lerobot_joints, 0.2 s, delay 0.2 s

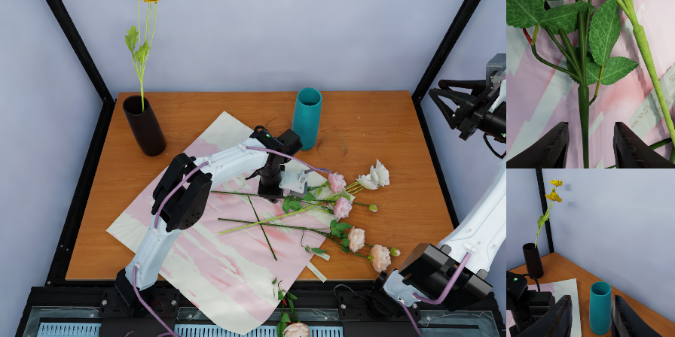R joints -42 79 105 -66 -82 -38, 291 -336 494, 73 68 -9, 68 -73 -1, 26. L joints -47 132 109 -63 7 51, 303 -47 50, -4 -14 -99, -99 14 2, 30. Camera -173 -5 959, 53 2 -85, 2 -100 -2
{"right_j1.pos": -41.7, "right_j2.pos": 78.7, "right_j3.pos": 105.4, "right_j4.pos": -65.6, "right_j5.pos": -82.2, "right_j6.pos": -38.4, "right_grip.pos": 29, "left_j1.pos": -47.3, "left_j2.pos": 131.7, "left_j3.pos": 108.8, "left_j4.pos": -62.6, "left_j5.pos": 6.8, "left_j6.pos": 50.9, "left_grip.pos": 34}

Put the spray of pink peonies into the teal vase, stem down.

{"right_j1.pos": -41.7, "right_j2.pos": 78.7, "right_j3.pos": 105.4, "right_j4.pos": -65.6, "right_j5.pos": -82.2, "right_j6.pos": -38.4, "right_grip.pos": 29, "left_j1.pos": -47.3, "left_j2.pos": 132.8, "left_j3.pos": 106.4, "left_j4.pos": -58.6, "left_j5.pos": 6.7, "left_j6.pos": 50.8, "left_grip.pos": 34}
